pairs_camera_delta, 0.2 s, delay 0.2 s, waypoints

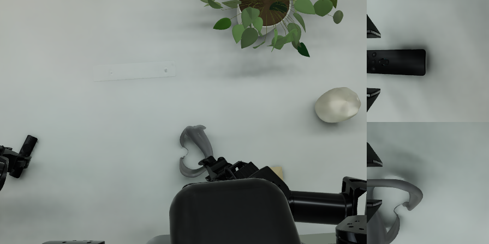R 73 151 1098, -37 1 93, -42 -89 -16, 46. L -543 113 1150, 7 0 100, -93 -37 7, 68. Camera 1186, 0 -16 -99

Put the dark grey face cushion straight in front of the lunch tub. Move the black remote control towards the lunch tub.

R: position x=-5 y=+0 z=+10 rotation rx=-0.1 ry=-0.2 rz=+0.1 grip=-1 | L: position x=+2 y=-1 z=+10 rotation rx=-0.3 ry=+0.0 rz=-0.6 grip=+1
